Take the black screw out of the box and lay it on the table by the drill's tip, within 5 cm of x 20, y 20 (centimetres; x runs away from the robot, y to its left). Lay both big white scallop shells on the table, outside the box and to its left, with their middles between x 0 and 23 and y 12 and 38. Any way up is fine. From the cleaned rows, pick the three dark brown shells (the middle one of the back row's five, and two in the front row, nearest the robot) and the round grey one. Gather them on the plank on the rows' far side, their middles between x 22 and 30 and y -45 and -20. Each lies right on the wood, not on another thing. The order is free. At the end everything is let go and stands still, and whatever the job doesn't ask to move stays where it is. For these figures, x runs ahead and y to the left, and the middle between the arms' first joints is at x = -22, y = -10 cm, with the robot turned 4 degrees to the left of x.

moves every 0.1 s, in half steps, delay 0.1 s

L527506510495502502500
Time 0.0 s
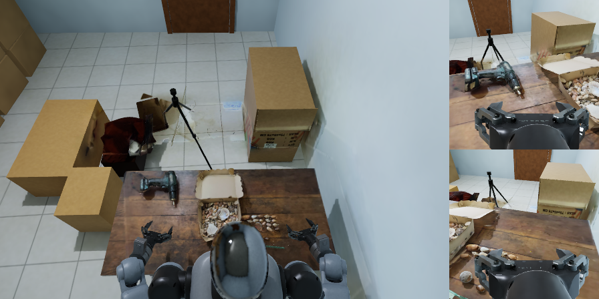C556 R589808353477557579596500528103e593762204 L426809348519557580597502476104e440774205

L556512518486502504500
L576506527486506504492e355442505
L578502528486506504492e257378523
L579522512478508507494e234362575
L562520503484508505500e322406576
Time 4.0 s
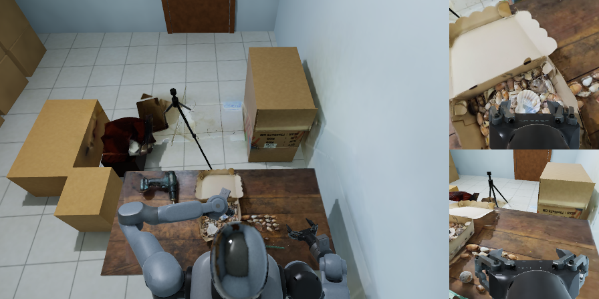C556 R589808353477557579596500528103e593762204 L502834373512596527592500461073e405754333

L496520498
L495538497
L492546494e501488507
L495538497e504478514
L495524506
L499518502
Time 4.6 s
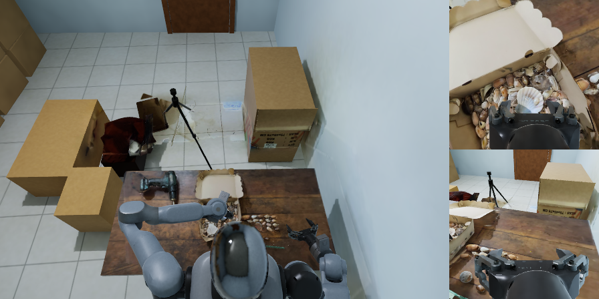C556 R589808353477557579596500528103e593762204 L502842372512596527592500461073e406753334

L500510500500500500460
L501506498500500500460e503488508
L501502498500500500460e503488508
L500500500500500500477
L500500500500500500477
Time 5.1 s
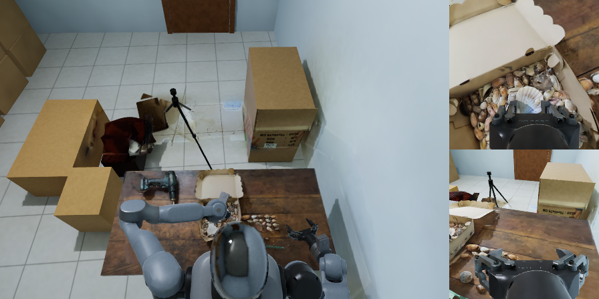C556 R589808353477557579596500528103e593762204 L501844372512596527592500461045e406752335

L500500500500500500477
L500490500
L500482500
L502462501
L502450501e498456517
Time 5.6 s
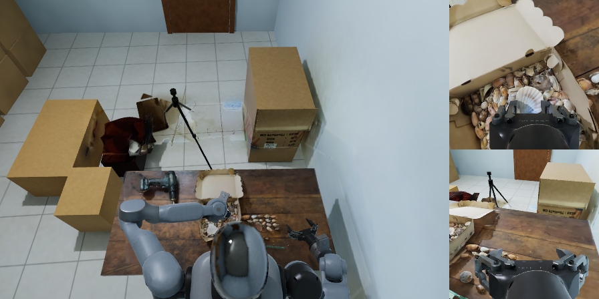C556 R589808353477557579596500528103e593762204 L501841372511596526592500462045e406750335

L503464504e499462515
L501486503
L500502496
hold
hold
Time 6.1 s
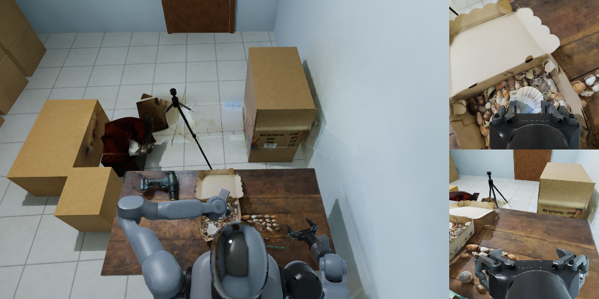C556 R589808353477557579596500528103e593762204 L502836373511596527592500461045e405744337

L499474497
L501448498
L484420501
L466410496e463426489
L446440492e450430471
L436474489
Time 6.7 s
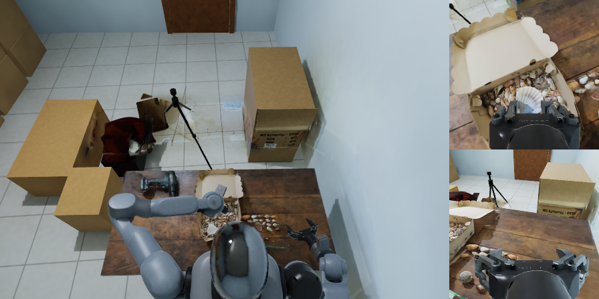C556 R589808353477557579596500528103e593762204 L495820371512595527592499462045e398736333

L429498481
L434496483
L432498482e450472440
L432500482e453470439
L432500482
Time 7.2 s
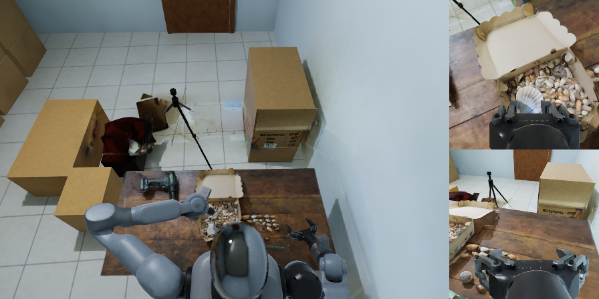C556 R589808353477557579596500528103e593762204 L477820367512596527592500461045e385729318

L432500482
L432502482
L431502484
L431502482
L432502482e476464433
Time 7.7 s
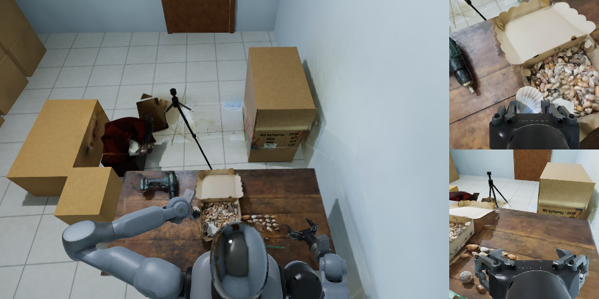C556 R589808353477557579596500528103e593762204 L459820363512596527592500461045e376724300

L434510483e482452443
L432516487
L436518489
L451538494
L465556497
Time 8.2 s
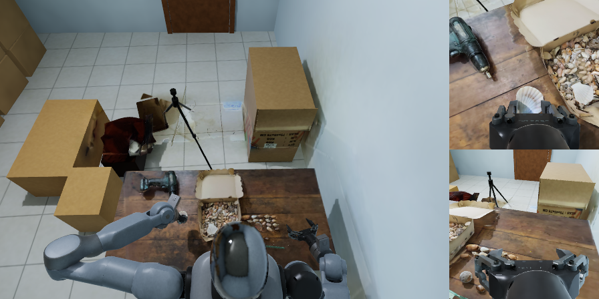C556 R589808353477557579596500528103e593762204 L445825360512595527592500461045e372717288

L474562493
L483540493
L492534498
L497536501e507490533
L495536497e508488536
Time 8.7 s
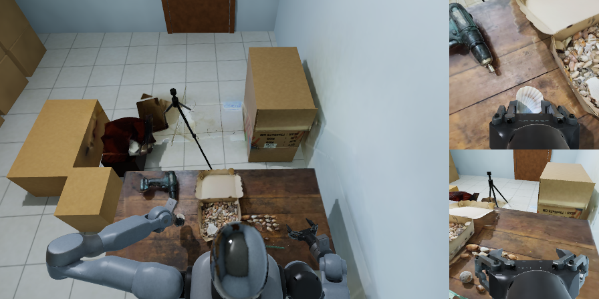C556 R589808353477557579596500528103e593762204 L442837359512596527592499461045e372717290

L493526501
L495520504
L497518501
L497516501
L496516498
